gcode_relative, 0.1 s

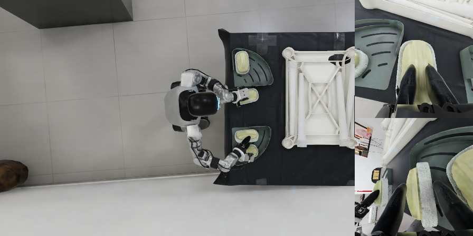R 308 -228 74, 69 52 -49, -2 -67 -74, 47. L 318 30 95, 77 1 -63, 14 -98 16, 13. Camera -5 -26 1987, -4 -2 -100, 99 -9 -4

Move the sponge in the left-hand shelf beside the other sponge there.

T1 G91 G1 X-0.4 Y-4.5 Z8.2 A0.0 B0.0 C0.0 S48.0
T2 G91 G1 X13.5 Y15.1 Z10.2 A-0.3 B-0.6 C-2.4 S0.0
